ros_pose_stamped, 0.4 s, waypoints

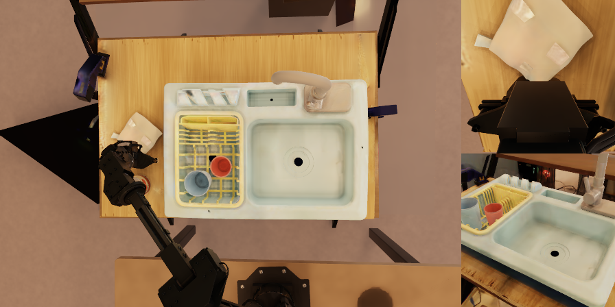R 319 274 15, -1 1 -100, -5 -100 0, 17. Camera 346 -15 913, -2 10 -99, -4 -99 -10
pose: {position: {x: 0.3189, y: 0.2736, z: 0.0151}, orientation: {x: -1.000, y: 0.025, z: 0.003, w: 0.003}}
gripper: {position: 0.0174}

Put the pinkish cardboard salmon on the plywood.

pose: {position: {x: 0.3201, y: 0.2720, z: 0.0132}, orientation: {x: -0.999, y: 0.034, z: 0.001, w: 0.002}}
gripper: {position: 0.0131}
